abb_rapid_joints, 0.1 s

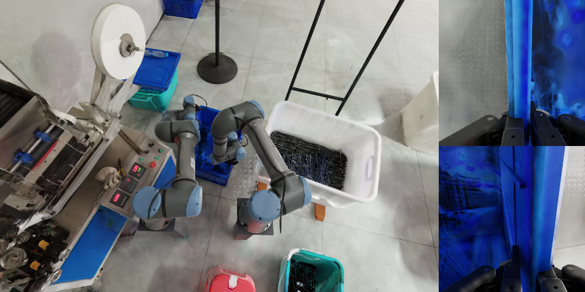R joints -66 -179 -90 -16 95 42, 452 -135 204, -29 -3 -96, -30 -94 13, 12. L joints -84 -198 -24 -54 90 23, 778 170 207, -10 -2 -99, -30 -95 5, 5. Camera -197 -46 1778, 46 0 -89, 3 -100 2
T_ROB_R: MoveAbsJ [-65.7,-179.5,-90.4,-16.4,95.2,41.7], vmax, fine, tool0;
T_ROB_R: g_MoveTo 11.7;
T_ROB_L: MoveAbsJ [-83.7,-197.8,-24.2,-53.8,90.1,23.1], vmax, fine, tool0;
T_ROB_L: g_MoveTo 5.4;

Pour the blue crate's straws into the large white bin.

T_ROB_R: MoveAbsJ [-65.6,-179.5,-90.4,-16.2,95.3,41.7], vmax, fine, tool0;
T_ROB_R: g_MoveTo 0.4;
T_ROB_L: MoveAbsJ [-83.7,-198.0,-24.4,-54.0,90.0,23.2], vmax, fine, tool0;
T_ROB_L: g_MoveTo 0.1;
